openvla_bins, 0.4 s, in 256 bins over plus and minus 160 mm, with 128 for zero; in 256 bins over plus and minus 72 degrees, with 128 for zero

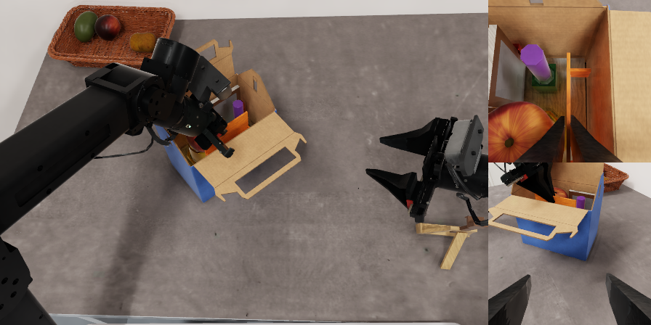R 208 -7 575, -78 -19 59, 50 -76 42, 59. L -43 -58 692, 46 12 88, 62 67 -41, 3. Camera 710, -5 -50 -87

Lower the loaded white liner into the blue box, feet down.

128 128 128 128 128 128 173 128 130 131 128 129 127 52
